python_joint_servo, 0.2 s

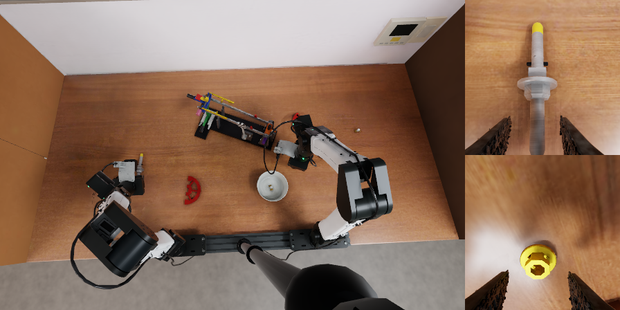R joints 7 103 57 -44 0 -59, 291 -210 33, 0 0 -100, 92 -40 0, 47. L joints 46 90 31 -5 25 41, 256 412 31, 58 -1 -81, -2 -100 0, 38. Camera 29 56 949, 31 -2 -95, -5 -100 0
right.servo_j([0.126, 1.800, 0.996, -0.763, -0.003, -1.029])
right.gripper.move(0.047)
left.servo_j([0.807, 1.570, 0.537, -0.088, 0.440, 0.723])
left.gripper.move(0.038)

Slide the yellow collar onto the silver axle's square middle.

right.servo_j([0.118, 1.813, 0.971, -0.732, -0.006, -1.046])
right.gripper.move(0.048)
left.servo_j([0.799, 1.602, 0.535, -0.067, 0.433, 0.707])
